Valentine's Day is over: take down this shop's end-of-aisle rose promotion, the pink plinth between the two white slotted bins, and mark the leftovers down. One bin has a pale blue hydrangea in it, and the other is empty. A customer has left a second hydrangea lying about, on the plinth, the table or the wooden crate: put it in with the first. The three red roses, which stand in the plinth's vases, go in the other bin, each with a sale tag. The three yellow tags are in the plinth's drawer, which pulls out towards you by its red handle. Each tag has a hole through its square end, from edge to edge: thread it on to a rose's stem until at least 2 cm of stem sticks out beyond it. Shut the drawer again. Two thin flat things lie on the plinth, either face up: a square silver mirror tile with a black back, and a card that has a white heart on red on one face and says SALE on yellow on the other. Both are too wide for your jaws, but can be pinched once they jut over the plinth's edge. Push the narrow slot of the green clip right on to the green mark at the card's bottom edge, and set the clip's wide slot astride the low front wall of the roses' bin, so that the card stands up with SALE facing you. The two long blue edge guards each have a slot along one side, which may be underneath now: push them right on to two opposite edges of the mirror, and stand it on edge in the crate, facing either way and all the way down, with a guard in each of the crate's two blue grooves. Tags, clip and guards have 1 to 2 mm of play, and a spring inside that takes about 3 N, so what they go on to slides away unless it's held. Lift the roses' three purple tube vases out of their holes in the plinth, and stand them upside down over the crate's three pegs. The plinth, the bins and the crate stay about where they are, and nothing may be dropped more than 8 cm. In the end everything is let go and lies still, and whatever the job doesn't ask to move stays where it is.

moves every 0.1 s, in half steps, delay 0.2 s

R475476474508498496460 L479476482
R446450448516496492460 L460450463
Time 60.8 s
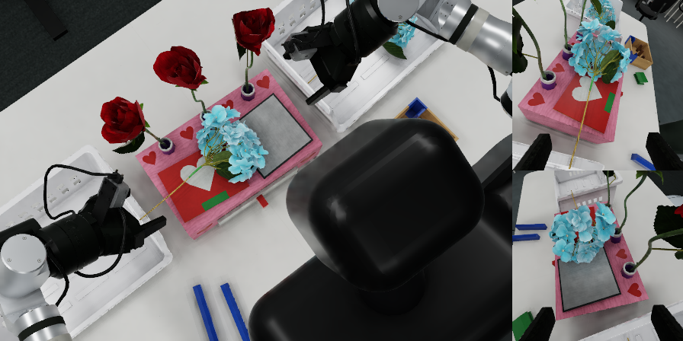C579 R520780349434567466460507591092e610728331 L449783291567558547572465440091e440730208

R433434436522490494463 L446438455
R433436439523490492482 L447440454
R433436436522490491493 L447440454e490478480
R430434436520490493500 L447440454e490478483
R428432435522490494500 L448440457
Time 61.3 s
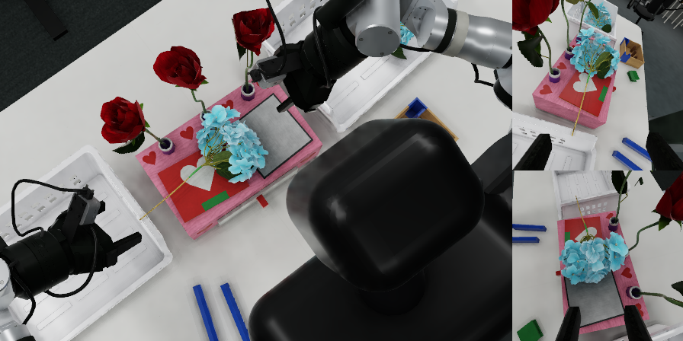C579 R505766335443578475457497590042e603725337 L438769280567558546572465440091e437724203

R428432435522490494500 L446440455
R454456459513492499500 L466466475
R481480486505496504500 L488488496
hold
hold
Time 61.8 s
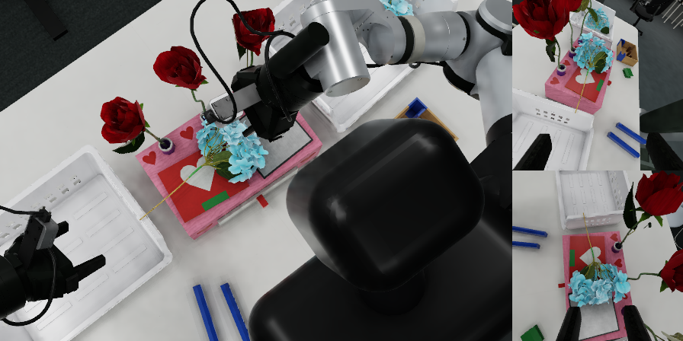C579 R493755323447583483452487587041e586722342 L428758272567558547572465441091e434719200

hold
R494506498500500497500e490500500
R479522487499500494500e472504497
R459542475499500492500e449508495
R444560459500496490500e428510490
R433572446505494486500e409508483
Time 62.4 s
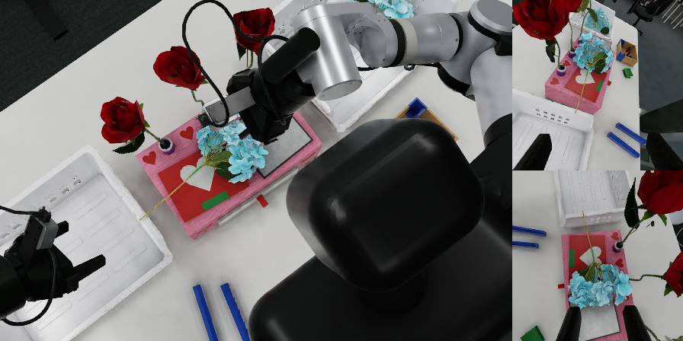C579 R489760321450585483452490587041e579723341 L428758272567558547572465440091e434719200

R431582439512492484500e396502476
R433586439521490485500e392496468
R442584447529488487500e394490462
R449574458534484488500e400486457
R454560471536484492500e411482455
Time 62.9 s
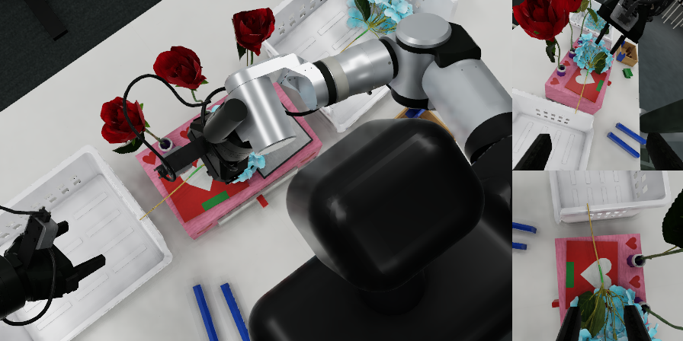C579 R474782309464593494446484582041e558723335 L428758272567558547572465440091e434719200

R459544485535486496500e426482458
R469528495528488498500e446484465
R480512497517492500500e468490479
R490502497507496500500e487494491
R496500499
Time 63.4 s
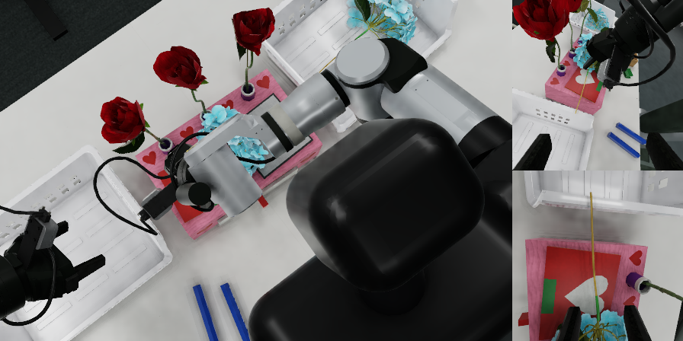C579 R466793306468593515436467570041e541720327 L428758272567558547572465440091e434719200

hold
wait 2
R497510500500500500493
R497520500500500500493
R498526499
R498528499
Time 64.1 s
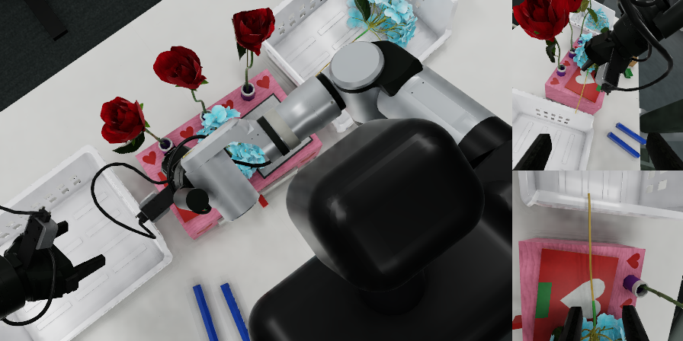C579 R465795306467593516436466569035e540720325 L428758272567558547572465440091e434719200

R498528499
R498528499
R498528499
R498528499
R498528499
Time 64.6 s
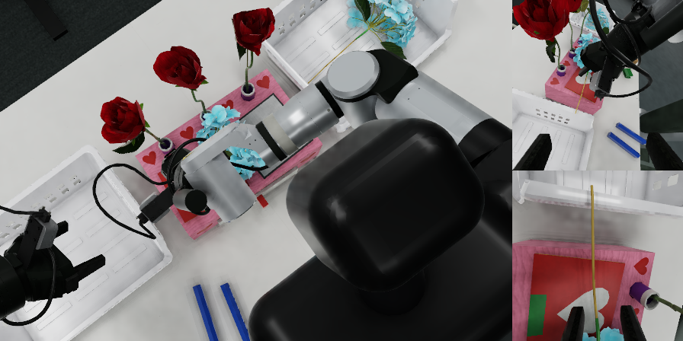C579 R464801307467593516436466569035e540723323 L428758272567558547572465440091e434719200

R498528499
R498518499500500500466
R501508498500500500466
R501502498500500500481
hold
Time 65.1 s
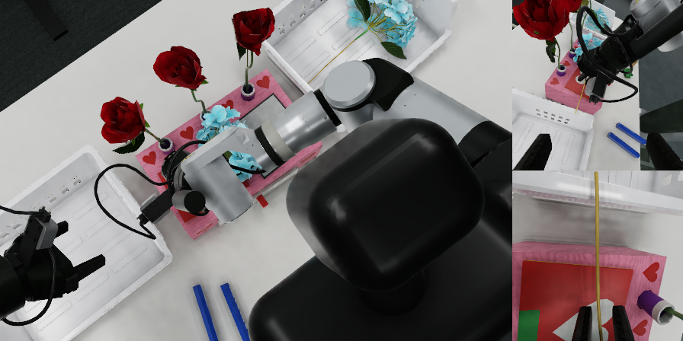C579 R463806307467593516436466569002e539724321 L428758272567558547572465440091e434719200

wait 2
R512460501
R520420503500504500499
R535414530502510504499
R557430551502514504499e548458570
R569440565502516504499e558458570
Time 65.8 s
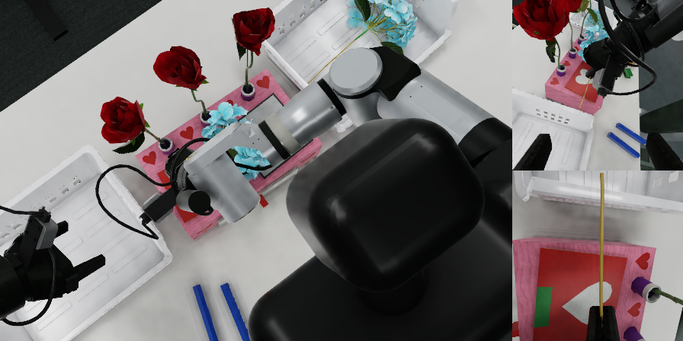C579 R468795307467593517439466571002e543720327 L428758272567558547572465440091e434719200

R568438567503514502499
R568440562503516502499
R567440561502516504499
R568440560502516504500
R571442562503518502500
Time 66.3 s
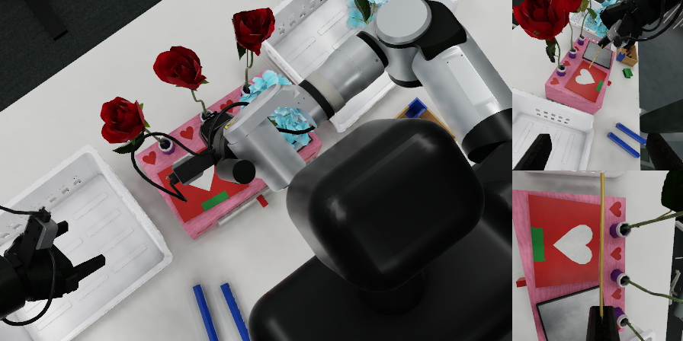C579 R486780321467592522450463578002e558711342 L428758272567558547572465440091e434719200

R571442559502516501500
R571442559500516503500
R571440562502518504500
R574440562503518502500
R572440560503518502500
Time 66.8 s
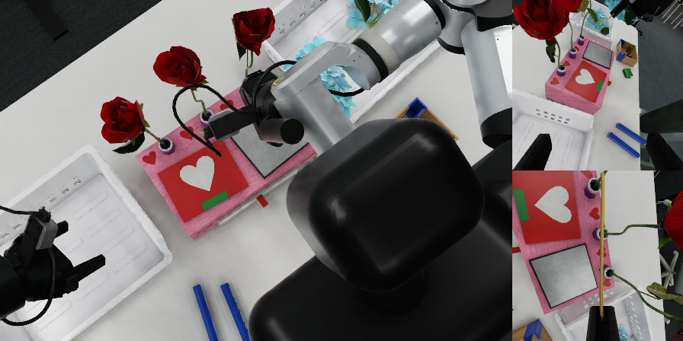C579 R503765335469591527462462584002e577700349 L428758272567558547572465440091e434719200

R571440559503518502500
R571440559502518504500
R571440559502518504500
R574440562503518502500
R572440560503516502500
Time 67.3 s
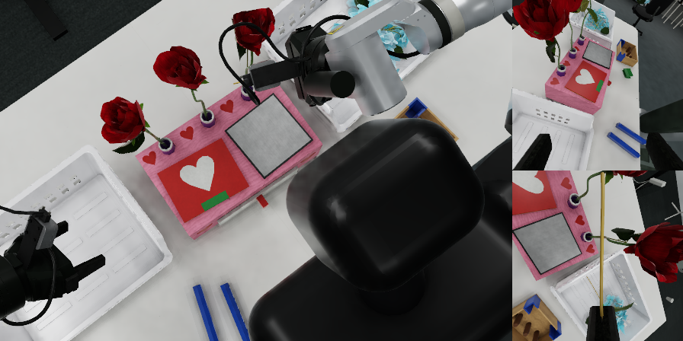C579 R521750349471590533476460589002e597687350 L428758272567558547572465440091e434719200

R544464538502510501500
R515486516
hold
hold
hold
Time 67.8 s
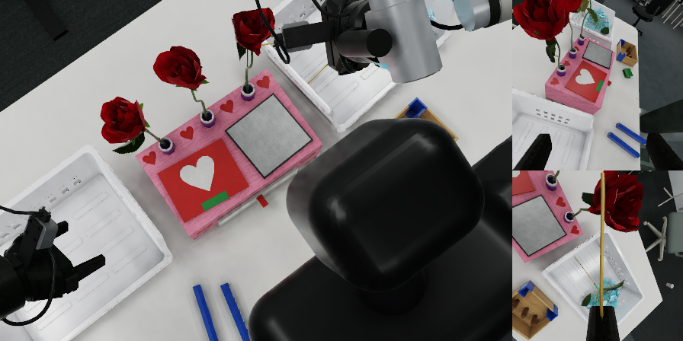C579 R530743356473590535483459590002e609679346 L428758272567558547572465440091e434719200

hold
R498498503502502501500e500502500
R495500511500508503500e496506502
R490502520500516507500e492512504
R485502531499526512500e488520506
R482504539498532513500e484528508
R479508546498538516500e480534510
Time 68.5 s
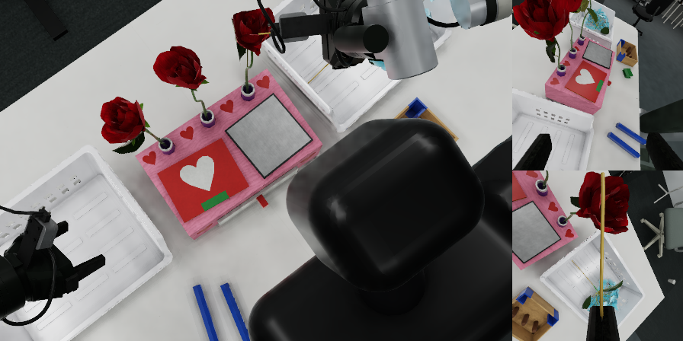C579 R528743361472588539496459591002e608681347 L428758272567558547572465440091e434719200

R481512553496546519500e478540509
R483518557493552522500e477546508
R489524562492560524500e476552505
R497532562491564523500e475558504
R505540561489568525500e476564499
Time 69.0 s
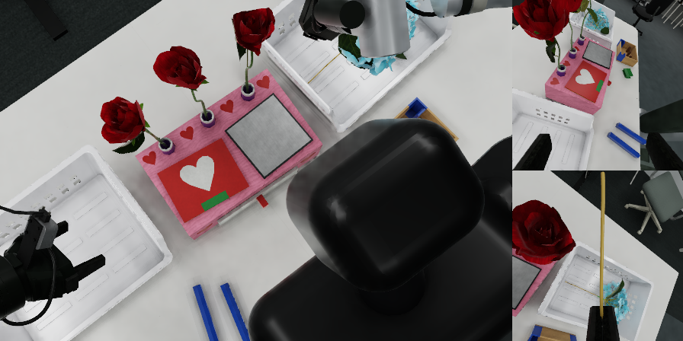C579 R524745376475584548544466583002e603691348 L428758272567558547572465440091e434719200

R516550559489574525500e479568495
R530562554488578523500e480570490
R542574548486580522500e483570485
R556584539486582519500e487570481
R570592526487584515500e488570476
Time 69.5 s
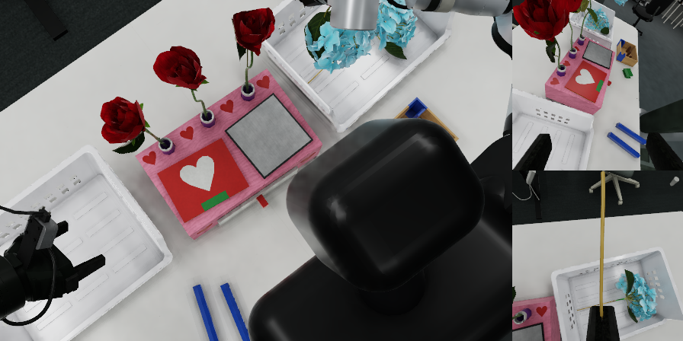C579 R529757392491585552593488535002e598707347 L428758272567558547572465440091e434719200

R578598512489582512500e490570473
R586602498488580509500e492566470
R591602485489580505500e493562465
R593600474490576500500e493558465
R590594462491568496500e496552465
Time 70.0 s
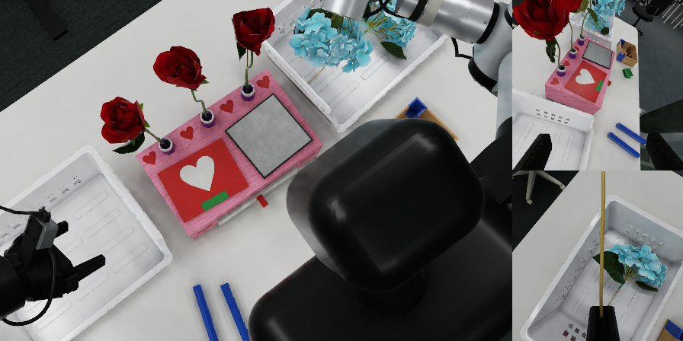C579 R550780396519589541592499460002e596723340 L428758272567558547572465440091e434719200

R586586454492562494500e498546466
R577576450493556492500e499540467
R568564451494548491500e498532472
R555550456496536492500e501526476
R540536465496526495500e501520481
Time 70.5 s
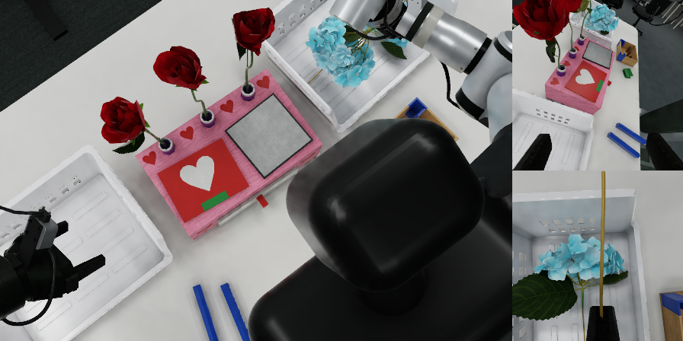C579 R571800386541589520557493418002e595733333 L428758272567558547572465440091e434719200

R524522478498516496500e501512488
R510508490500506497500e498504496
R502502497
hold
hold
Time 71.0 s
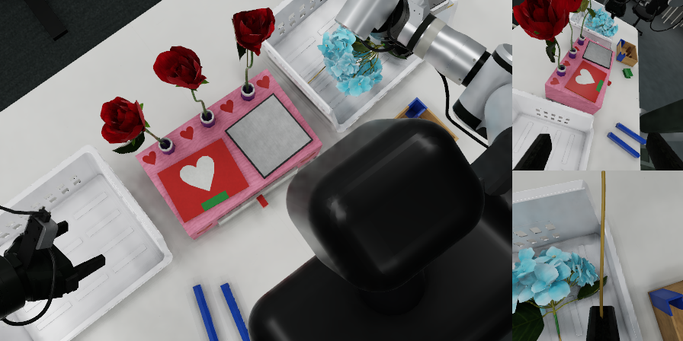C579 R577805382545588514546490412002e595737330 L428758272567558547572465440091e434719200

hold
R501510498
R498522499
R496526499
R494524501
R494524501
R494524501
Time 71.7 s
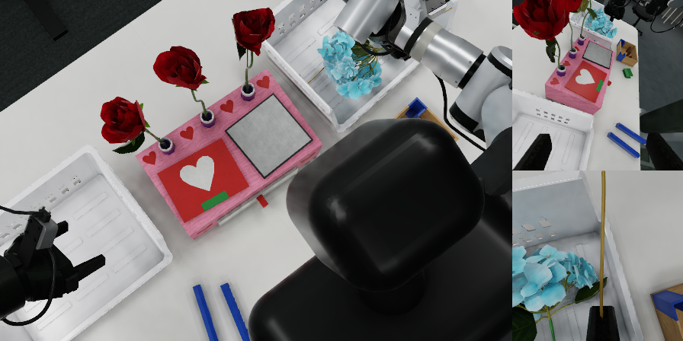C579 R577809382545588513546490412002e593737329 L428758272567558547572465440091e434719200

R494524501e488496506
R494524501e488496506
R496522505
R493522502
R494512501500500500530
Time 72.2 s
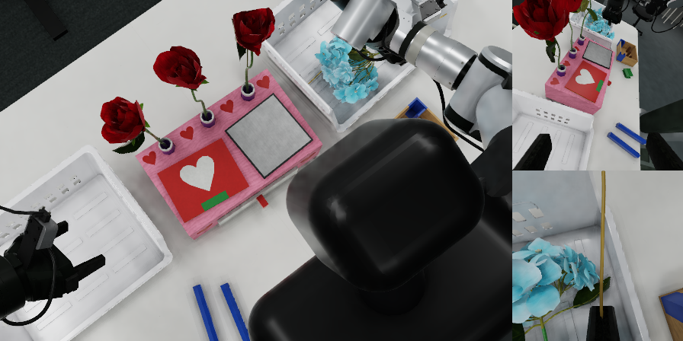C579 R576816382545588513546490412002e590738329 L428758272567558547572465440091e434719200

R497502500500500500530
R496500502500500500520
hold
R496500502
hold
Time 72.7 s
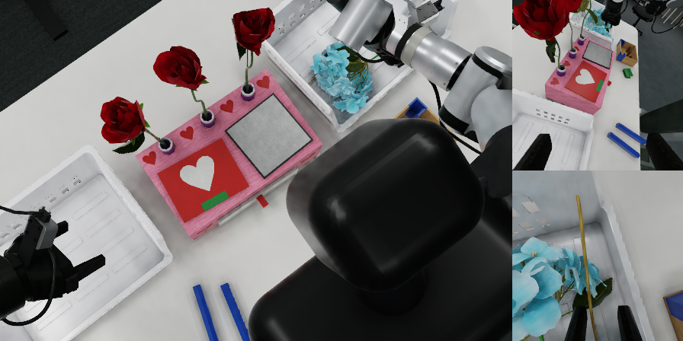C579 R576818382546588513545489412030e589738330 L428758272567558547572465440091e434719200

hold
R487454498
R478410493
R484390498
R498390499
R489398485502492501500e553430546
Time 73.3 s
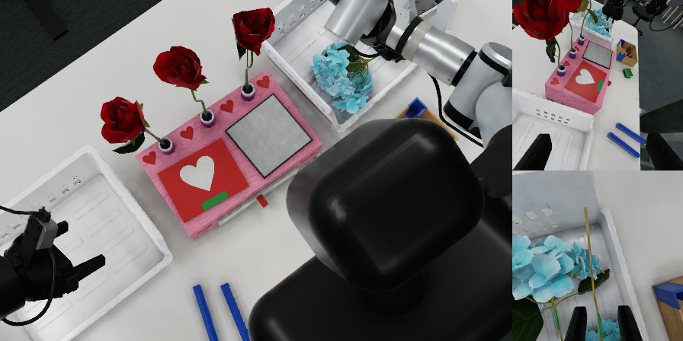C579 R572803380546588513546489412030e593733333 L428758272567558547572465440091e434719200

R476406468503482502500e557398561
R474412458505468496500
R459422448506462499500
R450430436504460501500
R447430437504462501500
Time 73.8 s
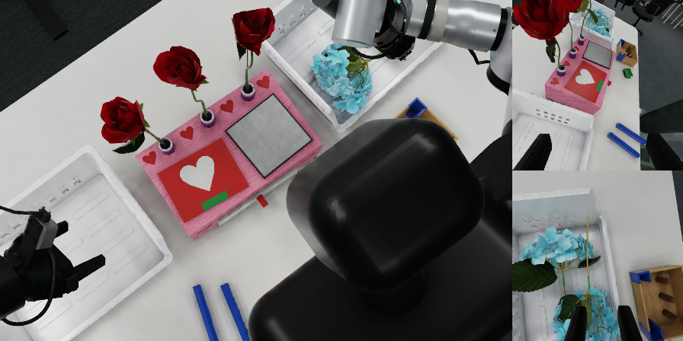C579 R564781369540589522562491422030e601718342 L428758272567558547572465440091e434719200

R469456468503478502500
R490480497502492501500
R503496502
hold
hold
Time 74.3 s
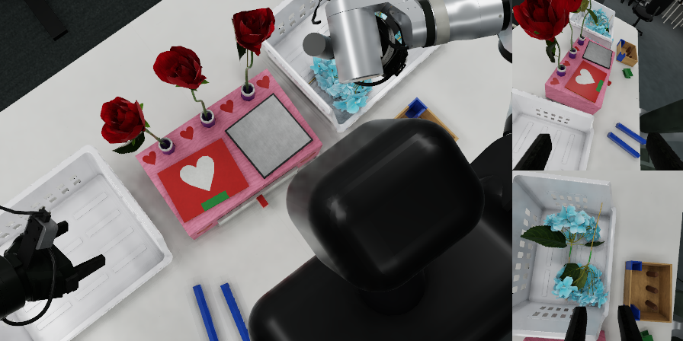C579 R557772361535589530575492434030e598708346 L428758272567558547572465440091e434719200

hold
R495508494501498498500e493506500
R475534479498486499500e477524498
R447566454495470496500e454546491
R422590423494454495500e430564484
R400602392494438498500e413574473
R387604367494428501500e402578461
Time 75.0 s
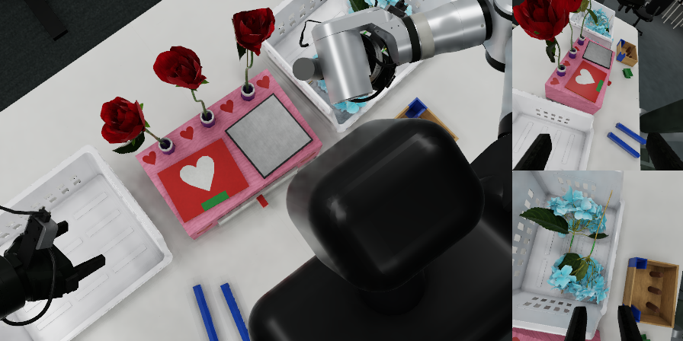C579 R549784353532588535586489450030e590715344 L428758272567558547572465440091e434719200

R381594344495420504500e396574446
R382578329497414508500e396566436
R391560321499414512500e400554430
R406540324501418516500e410542427
R424522340501428516500e426532431
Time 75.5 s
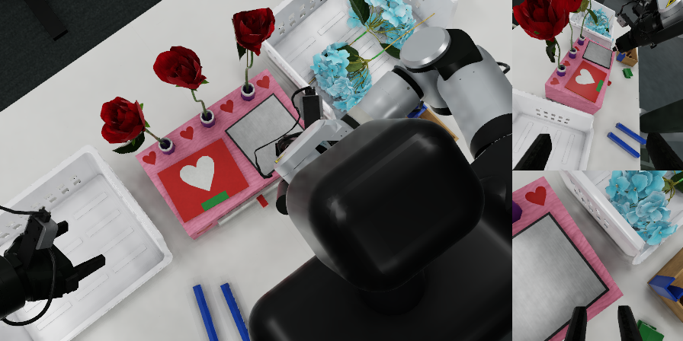C579 R521806316498589546598492519030e567732332 L428758272567558547572465440091e434719200

R446510374502446514500e444520444
R469504420501468508500e467512464
R486500468500486503500e486504485
R494500491
hold
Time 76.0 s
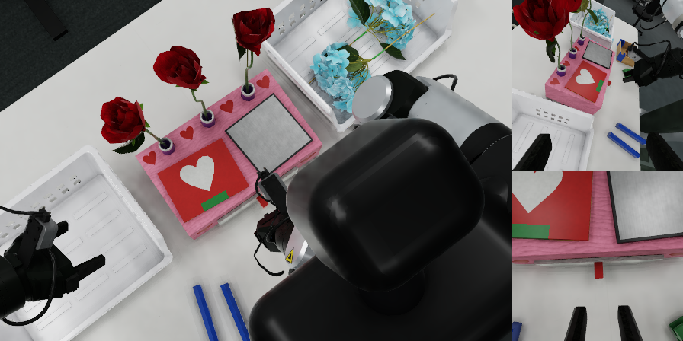C579 R509809290472587541583499556030e555737321 L428758272567558547572465440091e434719200

hold
hold
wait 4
R496510505500500500506 L500500500500500500460
R496518509500500500506 L500500500500500500460
R496522512 L500500500500500500460
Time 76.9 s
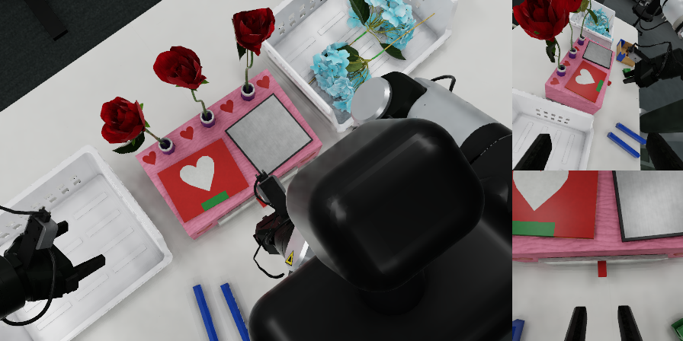C579 R508810290472587541582500557033e554738320 L428758272567558547572465440077e434719200

R496524512 L500500500500500500472
R495524514 L500500500500500500484
R496524512e518512496 L500500500500500500495
R496524512e520516493
R497526510
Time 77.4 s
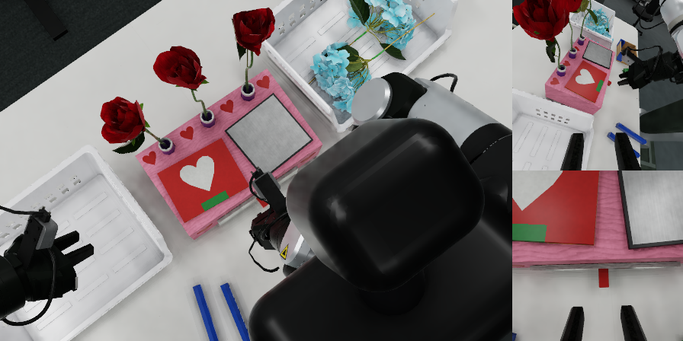C579 R506816293471586541582500558036e555738320 L428758272567558547572465440031e434719200

R496526512
R495524511
R496524509
R496524509e516512492
R496524509e517514490
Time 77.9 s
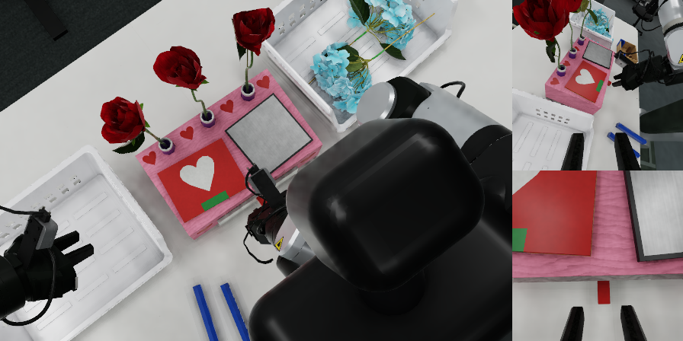C579 R505822296471587541582500557036e557740318 L428758272567558547572465440031e434719200

R498524509
R496524509
R493524510
R496514505499500502465
R502504501499500502465
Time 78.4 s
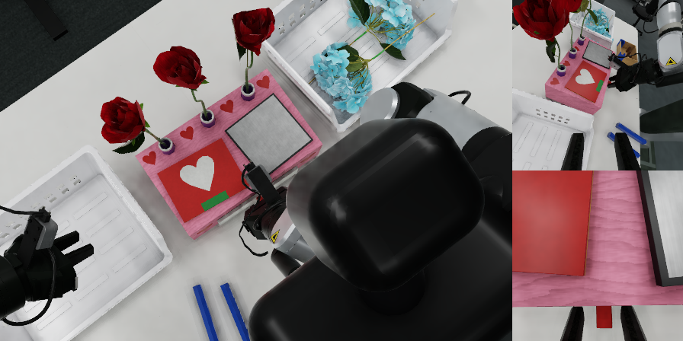C579 R503828299472587541582500557036e559742317 L428758272567558547572465440031e434719200

R506502499500502500479
R501500496497500500487
R501500496497500500487
R501500496498500499487
R507500488 L500500500469472478500
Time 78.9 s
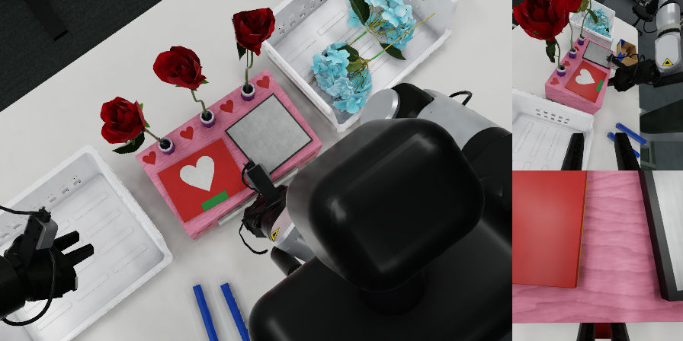C579 R503828299471586541582500557014e559743316 L428758272567558547572465440031e434718200

R513500479 L500500500438446457500
R515500473e516516485 L500502497429440451500
R515500473e519518484 L500502497429440451500
R517500473 L498502499429440451500e489468492
R517500473 L500500500429440451500e486464492
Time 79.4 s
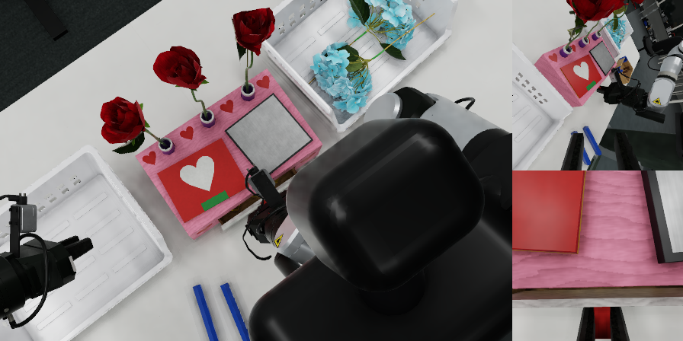C579 R506828295472587541582500557014e561744314 L428758272567558547564424502031e433716199

R517500473 L498502496428440452500
R516500475 L500502497428440452500
R516500475 L501502498429440451500
R516500475e521516481 L500500500431440452500
R517500473e523518479 L500500500431440452500
